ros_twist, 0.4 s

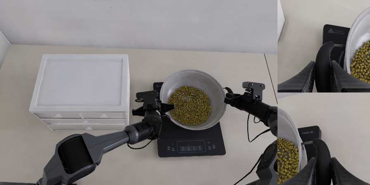R 403 -371 124, 66 32 -68, 12 -94 -32, 20. L 360 -45 121, 71 -6 -70, 12 -97 20, 21. Camera 3 2 935, 44 2 -90, 5 -100 0

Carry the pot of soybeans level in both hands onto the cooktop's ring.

right_twist: {linear: {x: 0.002, y: 0.001, z: -0.001}, angular: {x: 0.00, y: 0.01, z: 0.00}}
right_gripper: {position: 0.035}
left_twist: {linear: {x: 0.000, y: -0.001, z: 0.005}, angular: {x: -0.01, y: -0.01, z: -0.01}}
left_gripper: {position: 0.036}
